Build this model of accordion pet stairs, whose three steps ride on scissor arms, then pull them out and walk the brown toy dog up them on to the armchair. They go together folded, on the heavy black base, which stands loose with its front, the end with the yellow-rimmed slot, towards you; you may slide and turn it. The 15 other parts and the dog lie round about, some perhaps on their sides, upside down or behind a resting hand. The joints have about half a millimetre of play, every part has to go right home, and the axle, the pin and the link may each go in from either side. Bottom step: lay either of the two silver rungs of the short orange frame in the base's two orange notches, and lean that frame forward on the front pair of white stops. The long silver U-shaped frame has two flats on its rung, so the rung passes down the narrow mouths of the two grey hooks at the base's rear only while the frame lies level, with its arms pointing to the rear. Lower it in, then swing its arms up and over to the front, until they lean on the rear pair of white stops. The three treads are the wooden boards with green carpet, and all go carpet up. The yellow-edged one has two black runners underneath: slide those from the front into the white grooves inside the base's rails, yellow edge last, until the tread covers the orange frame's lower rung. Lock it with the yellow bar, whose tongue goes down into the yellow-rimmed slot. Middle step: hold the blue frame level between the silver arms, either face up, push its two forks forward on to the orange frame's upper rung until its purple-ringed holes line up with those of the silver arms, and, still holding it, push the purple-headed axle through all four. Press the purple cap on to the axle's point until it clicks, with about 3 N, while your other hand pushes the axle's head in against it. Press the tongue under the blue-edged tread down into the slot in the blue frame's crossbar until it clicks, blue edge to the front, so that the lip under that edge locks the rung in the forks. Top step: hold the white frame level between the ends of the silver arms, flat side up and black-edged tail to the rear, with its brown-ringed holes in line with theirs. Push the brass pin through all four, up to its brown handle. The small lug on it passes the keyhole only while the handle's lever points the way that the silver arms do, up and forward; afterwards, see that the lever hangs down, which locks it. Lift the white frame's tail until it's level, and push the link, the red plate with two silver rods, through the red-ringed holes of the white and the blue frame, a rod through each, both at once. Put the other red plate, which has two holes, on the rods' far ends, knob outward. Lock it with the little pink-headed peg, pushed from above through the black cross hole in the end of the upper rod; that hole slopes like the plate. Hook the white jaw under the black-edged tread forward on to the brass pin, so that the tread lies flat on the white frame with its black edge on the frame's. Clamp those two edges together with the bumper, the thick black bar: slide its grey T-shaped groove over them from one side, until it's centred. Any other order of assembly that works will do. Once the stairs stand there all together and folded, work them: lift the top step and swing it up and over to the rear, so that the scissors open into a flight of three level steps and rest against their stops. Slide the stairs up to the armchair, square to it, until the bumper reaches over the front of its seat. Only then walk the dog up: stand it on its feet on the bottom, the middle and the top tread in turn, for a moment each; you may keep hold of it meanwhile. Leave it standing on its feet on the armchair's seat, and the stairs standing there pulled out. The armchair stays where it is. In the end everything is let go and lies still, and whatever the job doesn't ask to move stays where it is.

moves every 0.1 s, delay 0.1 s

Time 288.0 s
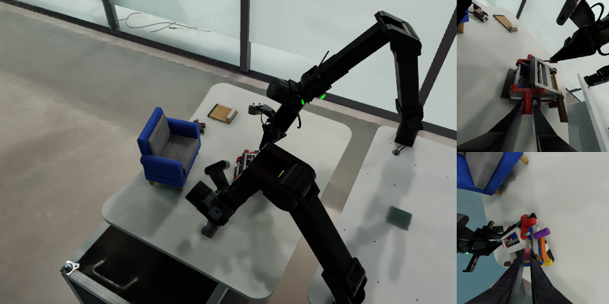C549 R528736457446580474550555567010 L510745435539538584580441490015

R498499500
R498498500
R498498500
R498498500
R499499500
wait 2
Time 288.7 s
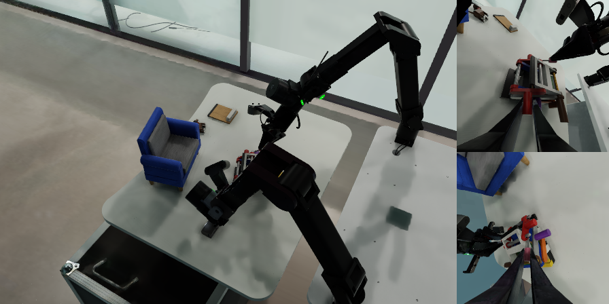C549 R527736457445580474550555567010 L510745435539538584580441490015

hold
hold
R500500500
R499500499500499501491
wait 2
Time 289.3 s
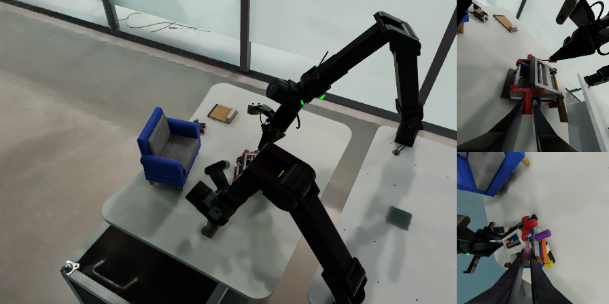C549 R527736457445579474549556567010 L510745435539538584580441490015

R499500500
R499501500
R498502500
R497502500
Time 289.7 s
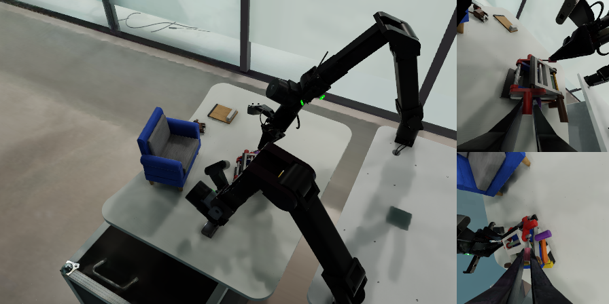C549 R527736457445579474549556567010 L510745435539538584580441490015

R495502500
R493503501
R492502501
R491501501
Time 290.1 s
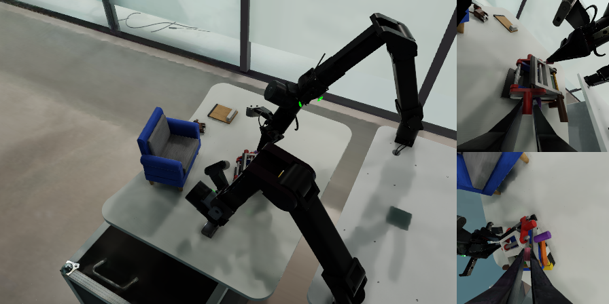C549 R526738457446580474550555567010 L510745435538538584580441490015

R490501501
R490501502
R493499502
R495497501
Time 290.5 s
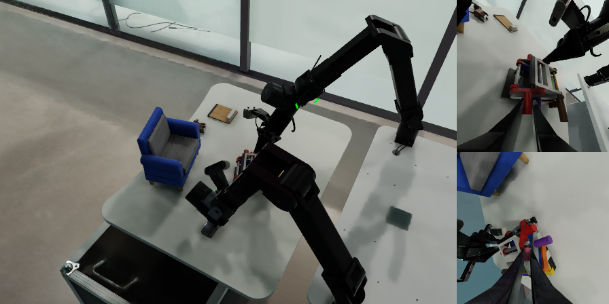C549 R524740457446580474550555567010 L510745435538538584580441490015

R495497501
R496497501
R495497501
R496497501
R496497501
R500500500500500500491
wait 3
R504497500
R509494500
R513491499
R515490499
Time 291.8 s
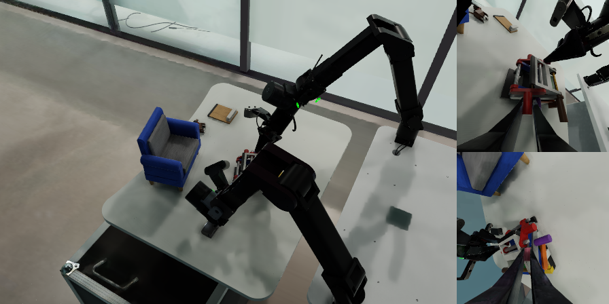C549 R525739457446580474549555567010 L510745435539538584580441490015

R511491498
R506493498500500500491
R505500498
R504504499
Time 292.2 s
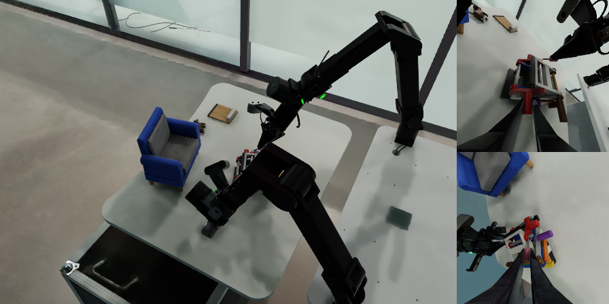C549 R526735457444578474547557567010 L510745435539538584580441490015

R504506499500500497491
R503506499499500497491
R504506499499500497491
R506506499499500497491
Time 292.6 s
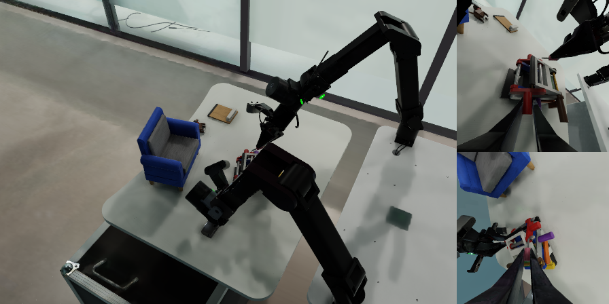C549 R525735457443578474547557567010 L510745435539538584580441490015

R506505498499500497491
R507505498500500496491
R507506498500500496491
R507505498499500497491
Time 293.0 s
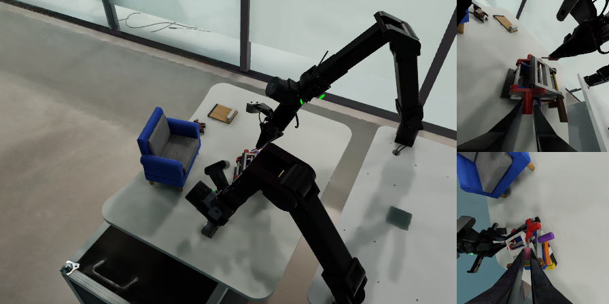C549 R525735457443578474547557567010 L510745435539538584580441490015

R504503499
R503502500
hold
hold
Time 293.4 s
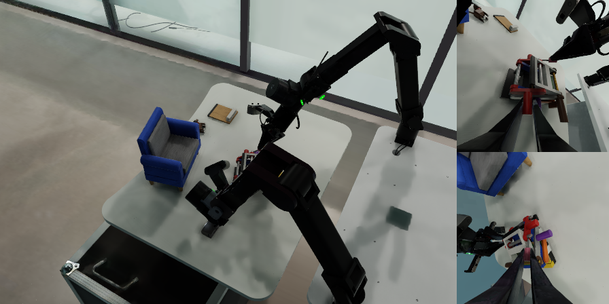C549 R526736457445579474549556567010 L510745435539538584580441490015

hold
hold
hold
hold
R499500500
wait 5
R498501500
R496502500
R497501500
hold
hold
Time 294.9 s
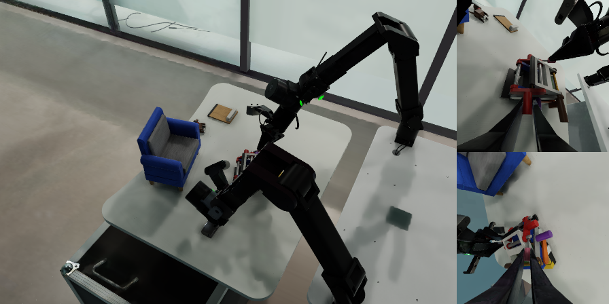C549 R526736457445579473549556567010 L510745435538538584580441490015

hold
R498500500
R497500501
R497501501
R497501501
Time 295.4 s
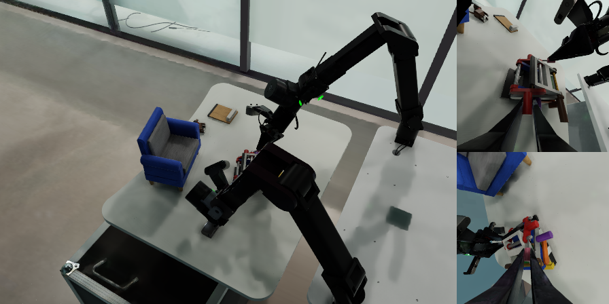C549 R525737457445579473549556567010 L510745435538538584580441490015

R497501501
R497501501
R496501501
R495502501
